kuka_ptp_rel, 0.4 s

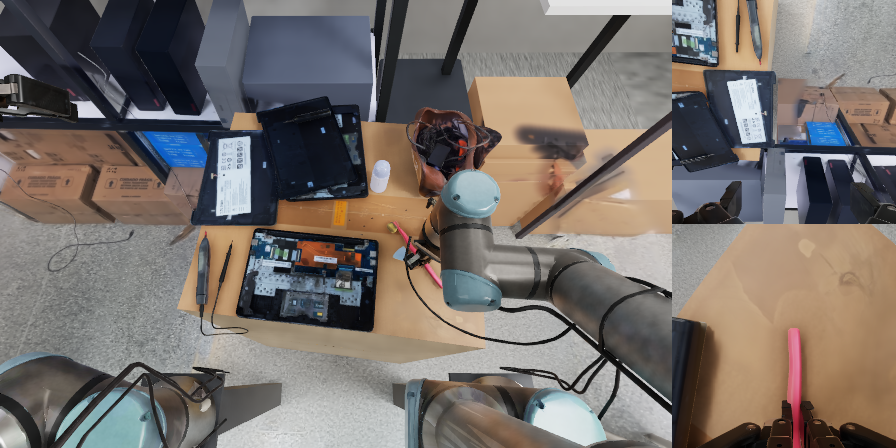R joints 86 -94 147 -143 -90 -36, 313 -195 17, -1 0 -100, -52 85 0, 9. L joints 73 -127 112 -103 -81 -16, 375 372 420, 48 2 -88, -1 100 2, 88. Camera 76 0 759, 40 0 -92, 0 -100 0

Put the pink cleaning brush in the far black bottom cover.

R: PTP_REL {A1 0.00, A2 -2.98, A3 -1.13, A4 4.09, A5 0.00, A6 -0.01}
R: GRIP(0.0)
